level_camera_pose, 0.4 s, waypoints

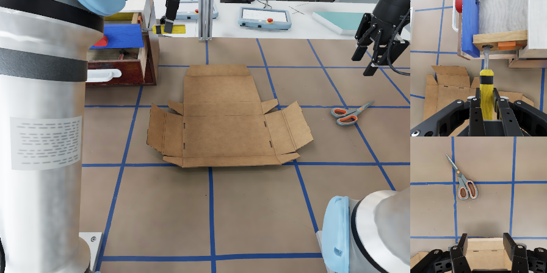R 391 335 523, 0 100 0, 4 0 -100, 60. L -96 332 688, -24 94 -25, -9 23 97, 22. Camera 577, 2 76 65, 100 -2 0
R598584381500600500504500400060 L476583422476594475491523597022

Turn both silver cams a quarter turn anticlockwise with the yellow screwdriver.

L474583422476594475491523597000
